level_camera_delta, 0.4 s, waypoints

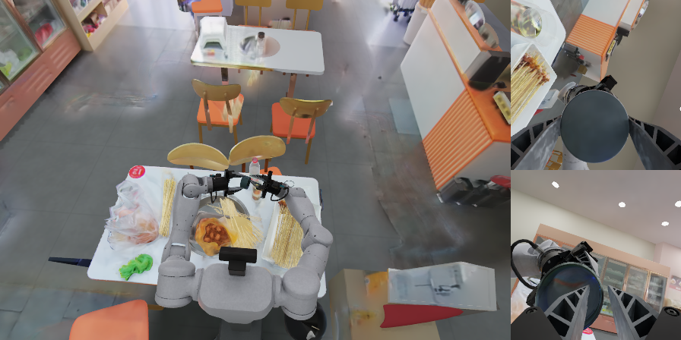R 9 1073 695, -90 -39 18, 30 -27 92, 18. L -25 1082 675, 95 21 22, 10 -90 42, 63. Camera 1407, 2 82 57, 100 -3 0

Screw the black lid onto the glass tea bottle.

R543519486495511499501 L508510498508500523459
